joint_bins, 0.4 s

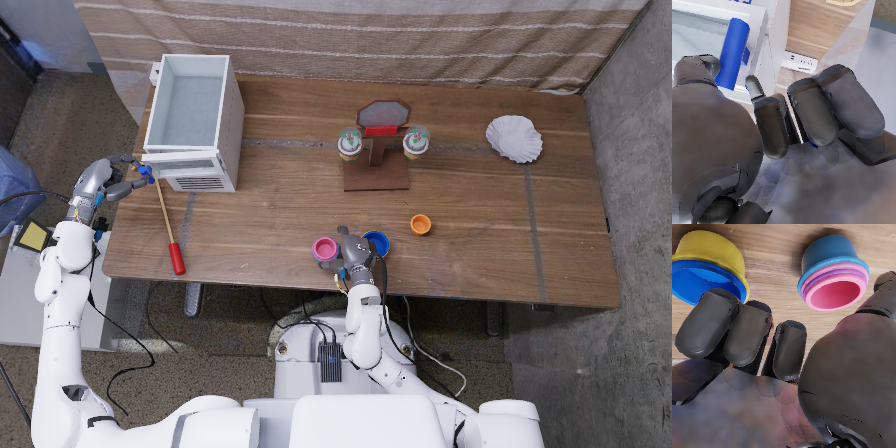R joints -63 -9 -53 -124 -93 -57 40, 432 48 81, 20 37 -91, -88 48 0, 93, tips -63 -111 232, -67 -222 232, -22 -142 136, 2 -144 130, 17 -149 127. L joints 74 67 -20 -83 -13 -10 -10, 575 532 241, 41 -52 -75, 79 62 0, 28, tips -72 151 214, -71 188 216, -40 149 120, -16 154 117, 1 158 112. Camera 50 49 1221, 38 0 -93, 2 -100 1

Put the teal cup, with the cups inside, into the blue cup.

128 128 128 128 128 128 128 255 128 128 128 128 128 128 128 128 128 128 128 128 128 128 128 113 124 135 134 134 127 123 74 128 128 128 128 128 128 128 128 128 128 128 128 128 128 128
